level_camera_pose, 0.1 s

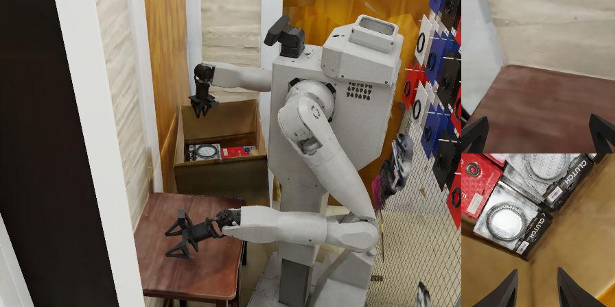R -137 1104 1930, -7 99 -7, -78 -10 -62, 35. L -205 1144 1141, -92 37 -10, -11 0 99, 89. Camera 1233, 0 56 83, 100 0 0
R466776732493599493422490438035 L449786535408537490489500599089

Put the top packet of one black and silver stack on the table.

R466779734498600496431496427036 L449786536407536490490500599089
